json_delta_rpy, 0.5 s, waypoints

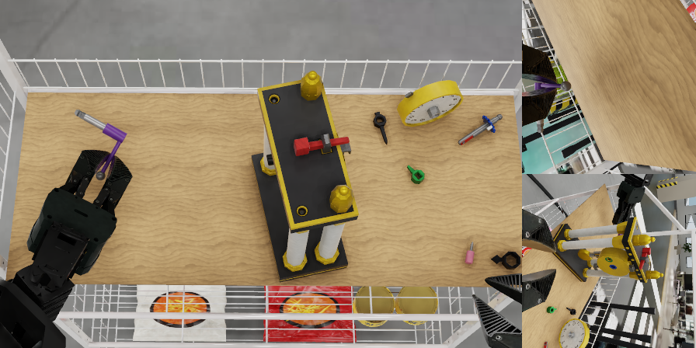R 425 -205 179, 61 70 -37, 76 -65 -1, 20. L 613 221 74, 82 -15 -55, 37 88 32, 4. Camera 238 30 1025, 35 0 -94, 1 -100 0

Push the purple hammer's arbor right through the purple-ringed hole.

{"right": {"position": {"x": 0.2, "y": 70.5, "z": -7.6}, "rotation": {"roll": -0.7, "pitch": 4.6, "yaw": -3.4}, "grip": 0.21}, "left": {"position": {"x": -19.6, "y": -9.2, "z": -3.0}, "rotation": {"roll": 5.0, "pitch": -5.4, "yaw": -8.6}, "grip": 0.00}}
